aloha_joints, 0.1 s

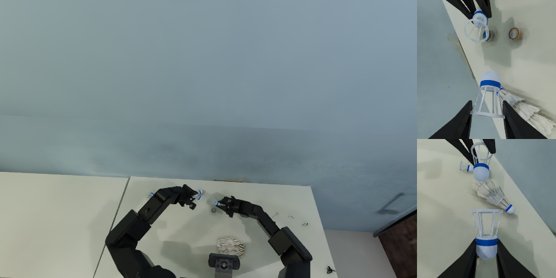R joints -40 23 51 -76 -31 38 17, 487 16 103, 30 86 -41, 95 -25 16, 21. L joints 46 -40 -44 93 -31 -58 14, 505 153 149, 41 -62 -67, -57 40 -72, 34. Camera -78 41 1257, 68 5 -73, 8 -100 1
[0.797, -0.699, -0.771, 1.629, -0.537, -1.006, 0.242, 0.34, -0.694, 0.399, 0.884, -1.331, -0.542, 0.664, 0.296, 0.21]

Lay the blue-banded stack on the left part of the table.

[0.716, -0.736, -0.594, 1.633, -0.307, -1.154, -0.016, 0.27, -0.692, 0.400, 0.878, -1.338, -0.542, 0.653, 0.299, 0.10]
